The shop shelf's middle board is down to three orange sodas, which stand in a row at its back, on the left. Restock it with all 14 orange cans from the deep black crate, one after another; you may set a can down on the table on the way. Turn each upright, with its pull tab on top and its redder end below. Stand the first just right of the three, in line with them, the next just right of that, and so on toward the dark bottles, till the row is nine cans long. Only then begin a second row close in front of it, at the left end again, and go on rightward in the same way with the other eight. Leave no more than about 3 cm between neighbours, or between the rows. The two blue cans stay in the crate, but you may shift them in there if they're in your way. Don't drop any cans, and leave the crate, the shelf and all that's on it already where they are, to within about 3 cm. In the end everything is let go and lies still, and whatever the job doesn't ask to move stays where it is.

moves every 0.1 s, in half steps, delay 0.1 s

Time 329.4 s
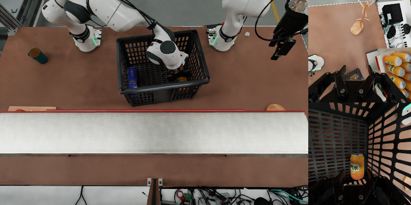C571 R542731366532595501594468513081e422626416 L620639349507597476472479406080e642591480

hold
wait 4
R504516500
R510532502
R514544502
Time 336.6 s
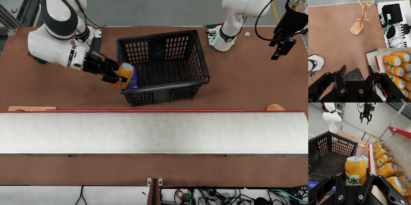C571 R465656333587549488509461408067e372587448 L620638349507597476472479406080e642591480

R371448411519574432490
R375454407517574434490
R391460407513570440490
R407468405509564444490
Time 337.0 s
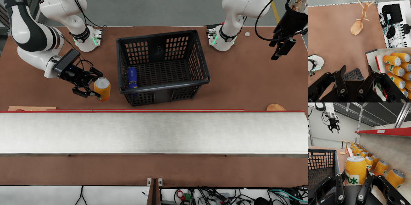C571 R444654314587522455459479411067e369587447 L620638349507597476472479406080e642591480

R441478405508554454490
R469488404504544462490
R513492410500530474490
R547490411496518484490
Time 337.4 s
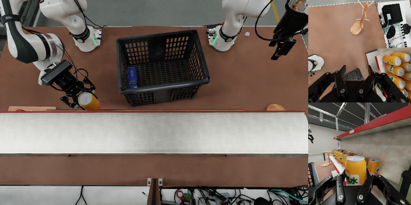C571 R432656299573508432432498427067e371588442 L620638349507597476472479406080e642591480

R579490423494508492490
R597490431494500496490
R593488445492500496490
R579484451492500496490
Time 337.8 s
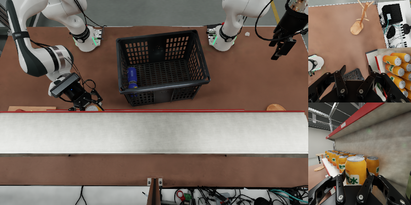C571 R440662288570507429429501430067e376592430 L620638349507597476472479406080e642591480

R562480459490502496490
R550474465490504496490
R536464478490504496490
R526454490492502496490
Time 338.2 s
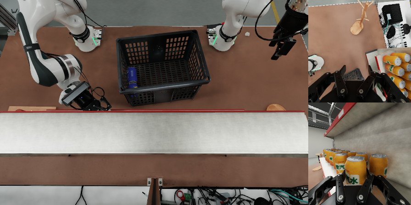C571 R448668281570506429429501429067e380596421 L620638349507597476472479406080e642591480

R518452498492502496490
R514452504492502496490
R514452506494502496490
R514452506494502496490
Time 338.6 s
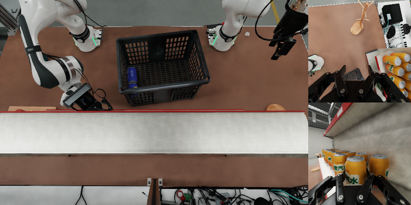C571 R449667280570506429429501429067e381597420 L620638349507597476472479406080e642591480

R512456506494502496490
R506462508494502496490
R500474508
R494486508
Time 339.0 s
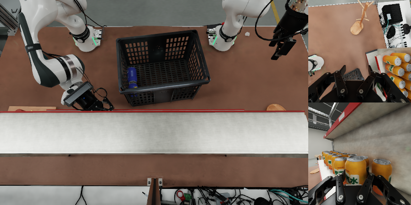C571 R451663280570503429429500430067e381597421 L620638349507597476472479406080e642591480

R492498508
R494504508
R494508508
R496506506
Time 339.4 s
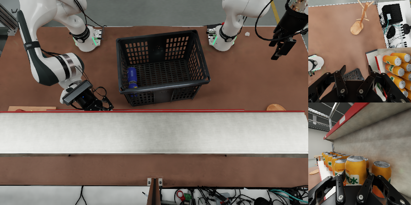C571 R451661280570502428428500430067e380596422 L620638349507597476472479406080e642591480

R496502504
R498496502
R500494500
R500494500
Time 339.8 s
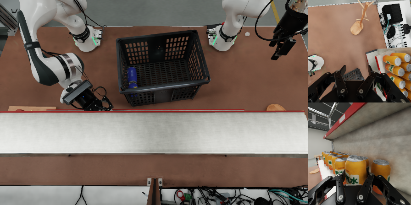C571 R450662281569503428428500431067e380596422 L620638349507597476472479406080e642591480

hold
hold
hold
hold
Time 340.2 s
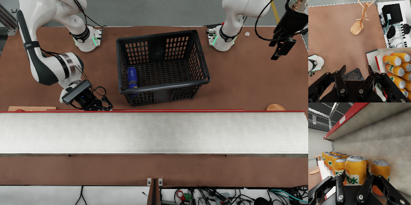C571 R450661281569502428428500431067e380596422 L620638349507597476472479406080e642591480

hold
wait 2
R510516500500498500490
R518528502
R516536500
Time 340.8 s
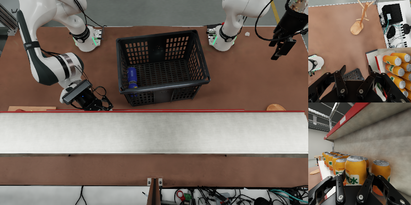C571 R451662281570502428428500430067e380596422 L620638349507597476472479406080e642591480

R512538496
R508534492
R506526488
R504518488
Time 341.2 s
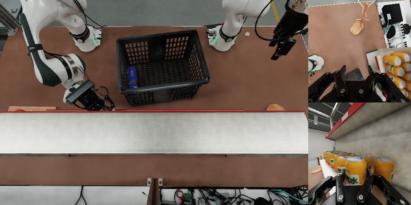C571 R452666282570502429429500430067e380596421 L620638349507597476472479406080e642591480

R504514488
R504510488
R502510488
R502510488
R504510488
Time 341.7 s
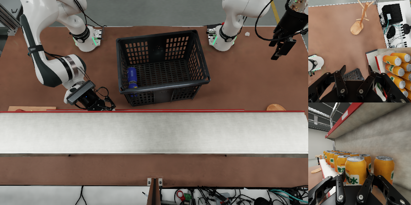C571 R452666282570502429429500430067e381597421 L620638349507597476472479406080e642591480

R502508488500500502522
R502504488500498502522
R502498490500500500522
R500502492500500502514
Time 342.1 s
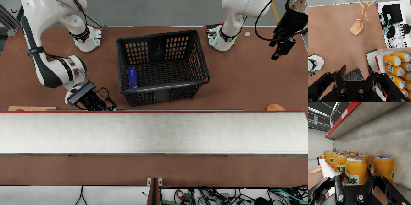C571 R453666282570501429429500430081e381597420 L620638349507597476472479406080e642591480

R500512498
R498518500
R500518502
R500512502
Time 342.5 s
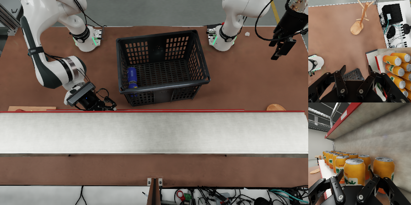C571 R453666281570501429429500430088e381597420 L620638349507597476472479406080e642591480

R502506502
hold
hold
R494498510
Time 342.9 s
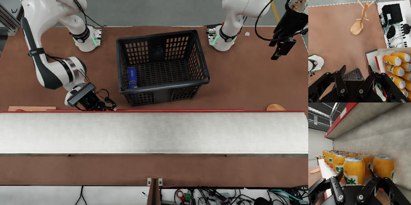C571 R452667281570502429429500430088e381598419 L620638349507597476472479406080e642591480

R488498518
R482496524
R476494532
R472492542
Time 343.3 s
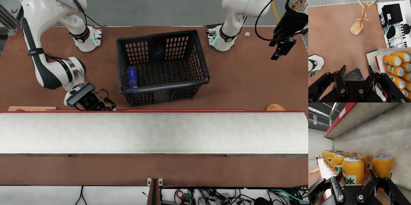C571 R451667280570502428428500430088e381598419 L620638349507597476472479406080e642591480

R469488550
R459478566
R447468579
R429456599
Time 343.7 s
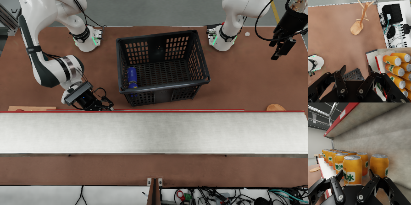C571 R447667283569504428428498431088e379595424 L620638349507597476472479406080e642591480

R413446615
R419448613502496494500
R429452607502496492500
R457466582502494492500
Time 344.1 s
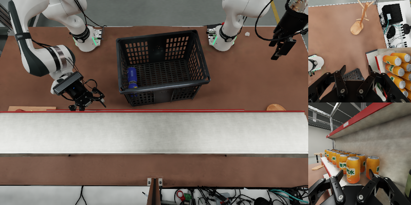C571 R437662292569504428428497431088e375591432 L620638349507597476472479406080e642591480

R479482562502494492500
R492492544502494492500
R498498534502494494500
R498498528502494494500
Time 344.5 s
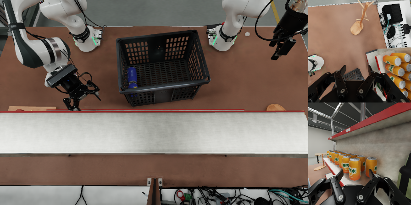C571 R433659297569504428428497431088e372589439 L620638349507597476472479406080e642591480

R498496528502494494500
R496494524500496494500
R496492518
R496492514
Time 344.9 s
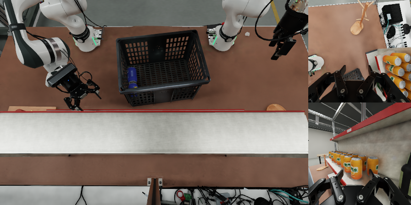C571 R433660300571503429429499429088e371589440 L620638349507597476472479406080e642591480

R500492508
R502496502
hold
R504504496
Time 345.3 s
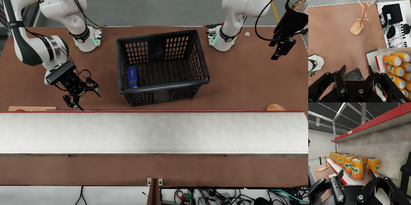C571 R432658301571502429429500429088e370588442 L620638349507597476472479406080e642591480

R502504496
R502504496
R500504494
R500504494
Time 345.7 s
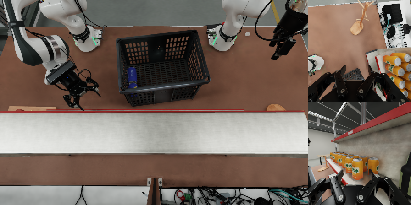C571 R433658301571502430430500429088e370588442 L620638349507597476472479406080e642591480

R500504494
R500504496
R502504496
R502504496
R502504496
R500504496
R500504496
R500504496
R500502496
R500500496
R500498496
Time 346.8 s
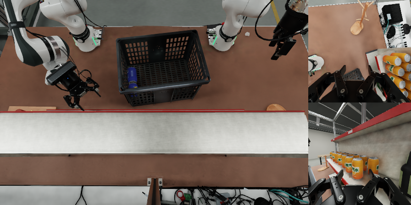C571 R433659301571502430429500429088e371588442 L620638349507597476472479406080e642591480

R500498496
R500498496
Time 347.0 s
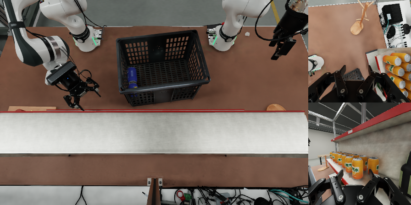C571 R433659301571502430429500429088e371588442 L620638349507597476472479406080e642591480

done
